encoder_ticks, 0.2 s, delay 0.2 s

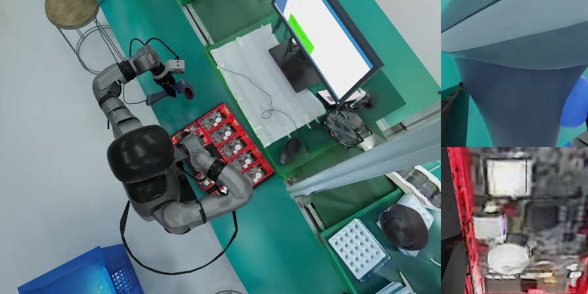R joints -95 -24 80 -35 -9 26 68, 146 74 110, 3 29 -96, -6 96 29, 63. L joints 14 81 29 -6 -36 70 -69, 181 296 83, 21 -47 -86, -32 -86 39, 53. Camera 119 -185 1114, 11 20 -97, 88 -47 0
965,1778,2956,1652,1947,2343,2822,63,2209,2967,2378,1978,1633,2846,1267,53

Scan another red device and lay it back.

992,1875,3109,1783,1929,2315,2871,22,2209,2967,2378,1978,1633,2846,1267,12
